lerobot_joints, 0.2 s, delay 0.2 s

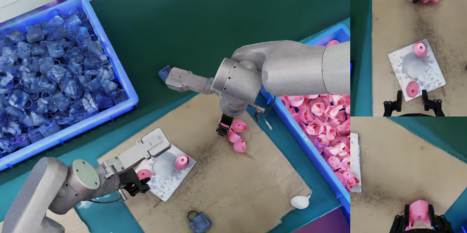R joints 96 39 -128 -94 117 53 -20, 395 -224 40, 1 -3 -100, 60 -80 3, 33. L joints -47 36 64 -102 -12 56 -50, 376 11 62, 8 -46 -89, -99 -11 -3, 37. Camera 169 26 1011, 29 -14 -95, -45 -89 0
{"right_j1.pos": 96.4, "right_j2.pos": 39.3, "right_j3.pos": -128.3, "right_j4.pos": -93.6, "right_j5.pos": 116.8, "right_j6.pos": 52.8, "right_j7.pos": -19.7, "right_grip.pos": 47, "left_j1.pos": -46.5, "left_j2.pos": 35.9, "left_j3.pos": 64.4, "left_j4.pos": -102.3, "left_j5.pos": -11.7, "left_j6.pos": 55.8, "left_j7.pos": -50.3, "left_grip.pos": 54}

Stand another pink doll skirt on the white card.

{"right_j1.pos": 99.9, "right_j2.pos": 33.5, "right_j3.pos": -125.9, "right_j4.pos": -94.3, "right_j5.pos": 129.5, "right_j6.pos": 53.5, "right_j7.pos": -27.9, "right_grip.pos": 31, "left_j1.pos": -44.0, "left_j2.pos": 41.6, "left_j3.pos": 60.3, "left_j4.pos": -105.7, "left_j5.pos": -17.9, "left_j6.pos": 52.0, "left_j7.pos": -46.7, "left_grip.pos": 55}
